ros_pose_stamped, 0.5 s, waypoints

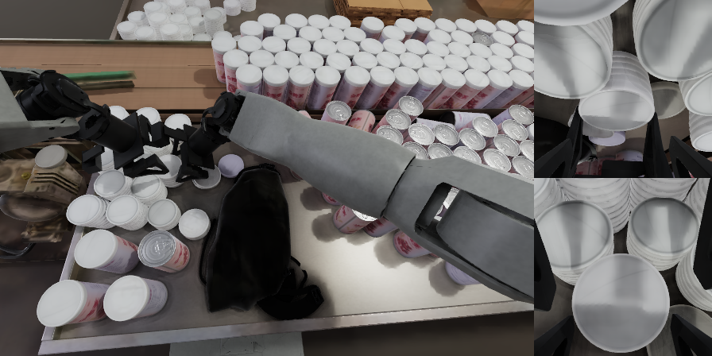R 564 103 39, -12 69 -71, 98 18 1, 74. L 562 132 84, 11 -40 -91, 96 28 0, 75. Camera 259 -60 550, 45 -9 -89, -8 -100 6
right_pose: {position: {x: 0.5640, y: 0.1026, z: 0.0386}, orientation: {x: -0.592, y: -0.711, z: -0.246, w: 0.291}}
right_gripper: {position: 0.0735}
left_pose: {position: {x: 0.5615, y: 0.1316, z: 0.0840}, orientation: {x: 0.587, y: 0.782, z: -0.128, w: 0.168}}
left_gripper: {position: 0.0746}

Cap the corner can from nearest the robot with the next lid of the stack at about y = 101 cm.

right_pose: {position: {x: 0.5639, y: 0.1038, z: 0.0350}, orientation: {x: -0.593, y: -0.710, z: -0.244, w: 0.293}}
right_gripper: {position: 0.0687}
left_pose: {position: {x: 0.5612, y: 0.1310, z: 0.0809}, orientation: {x: 0.586, y: 0.782, z: -0.129, w: 0.168}}
left_gripper: {position: 0.0743}
